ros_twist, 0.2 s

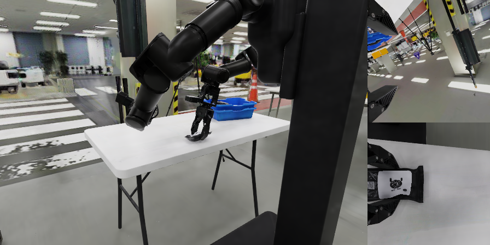R 318 123 15, 1 31 -95, 100 0 1, 59. L 442 289 257, 68 -67 30, -49 -11 86, 98. Camera -535 808 403, 79 -55 -27, -57 -82 0

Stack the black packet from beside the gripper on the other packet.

right_twist: {linear: {x: 0.003, y: -0.001, z: 0.017}, angular: {x: 0.02, y: -0.01, z: 0.00}}
right_gripper: {position: 0.018}
left_twist: {linear: {x: 0.000, y: 0.000, z: 0.000}, angular: {x: 0.00, y: 0.00, z: 0.00}}
left_gripper: {position: 0.098}
